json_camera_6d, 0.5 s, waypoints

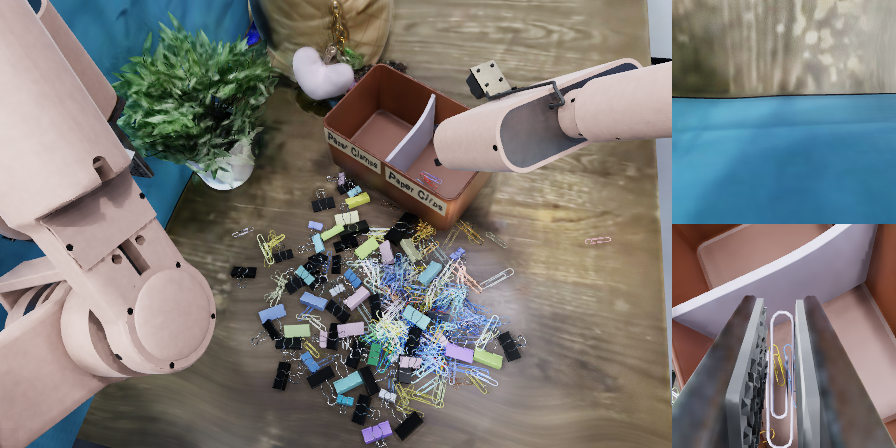R 130 -104 538, -31 -10 94, 89 -39 25, 8. L -210 -16 458, 11 43 89, -22 89 -40, 82. Camera 592, -11 -43 -90
{"right": {"position": [0.130, -0.104, 0.538], "rotation": [-0.338, -0.917, -0.213, 0.887, -0.386, 0.252], "gripper": 0.008}, "left": {"position": [-0.210, -0.016, 0.458], "rotation": [0.970, 0.149, -0.194, -0.218, 0.889, -0.403], "gripper": 0.082}}

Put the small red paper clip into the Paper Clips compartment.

{"right": {"position": [0.120, -0.080, 0.611], "rotation": [-0.511, -0.825, -0.242, 0.805, -0.558, 0.201], "gripper": 0.007}, "left": {"position": [-0.210, -0.016, 0.458], "rotation": [0.969, 0.150, -0.195, -0.218, 0.889, -0.402], "gripper": 0.082}}
